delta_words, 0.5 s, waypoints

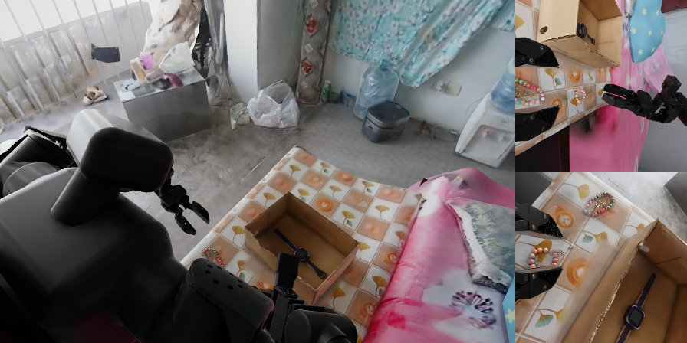R 10 858 370, -20 80 57, 95 30 -8, 12. L -185 819 571, 71 34 -61, -65 -1 -76, 20. Camera 963, 0 70 71, 100 0 0

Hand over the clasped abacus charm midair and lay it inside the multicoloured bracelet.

R left 31 up 17 away 59 tipaway 26 ccw 23 tipleft 1 close 12 L right 73 up 19 near 54 tipaway 0 close 1
